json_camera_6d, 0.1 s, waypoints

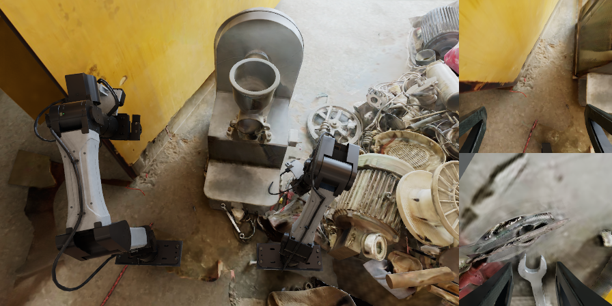R 287 144 1133, -8 36 93, 83 -49 26, 43. L -305 -67 772, 1 0 100, 100 2 -1, 98. Camera 1070, 0 -49 -87
{"right": {"position": [0.287, 0.144, 1.133], "rotation": [-0.552, -0.792, 0.261, 0.830, -0.493, 0.261], "gripper": 0.043}, "left": {"position": [-0.305, -0.067, 0.772], "rotation": [0.017, -1.000, -0.001, 1.000, 0.017, -0.010], "gripper": 0.098}}

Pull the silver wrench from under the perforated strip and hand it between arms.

{"right": {"position": [0.287, 0.145, 1.138], "rotation": [-0.552, -0.790, 0.266, 0.831, -0.493, 0.258], "gripper": 0.000}, "left": {"position": [-0.305, -0.067, 0.772], "rotation": [0.017, -1.000, -0.001, 1.000, 0.017, -0.010], "gripper": 0.098}}
